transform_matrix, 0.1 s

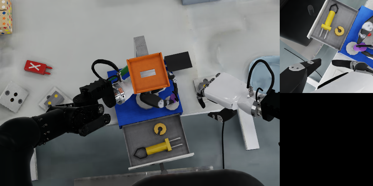R 339 -147 175, -24 40 -88, 81 59 5, 17, tips -15 125 191, -16 170 200, -26 128 150, -48 134 144, -69 139 137. L 394 -73 120, -46 -82 -34, 87 -49 1, 19, tips 57 135 191, 60 177 200, 60 136 146, 80 139 136, 101 145 128. Camera 95 35 1181, 29 -1 -96, -5 -100 0
right matrix: -0.542 0.805 -0.240 0.339 0.698 0.591 0.404 -0.147 0.467 0.051 -0.883 0.175; gripper: 0.017; thumb: -0.015 0.125 0.191; index: -0.016 0.170 0.200; middle: -0.026 0.128 0.150; ring: -0.048 0.134 0.144; little: -0.069 0.139 0.137
left matrix: 0.174 0.872 -0.457 0.394 0.298 -0.489 -0.820 -0.073 -0.939 0.007 -0.345 0.120; gripper: 0.019; thumb: 0.057 0.135 0.191; index: 0.060 0.177 0.200; middle: 0.060 0.136 0.146; ring: 0.080 0.139 0.136; little: 0.101 0.145 0.128

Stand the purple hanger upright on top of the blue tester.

right matrix: -0.543 0.805 -0.240 0.339 0.699 0.591 0.403 -0.147 0.466 0.051 -0.883 0.175; gripper: 0.022
left matrix: 0.167 0.872 -0.460 0.392 0.298 -0.489 -0.820 -0.074 -0.940 0.000 -0.342 0.112; gripper: 0.000
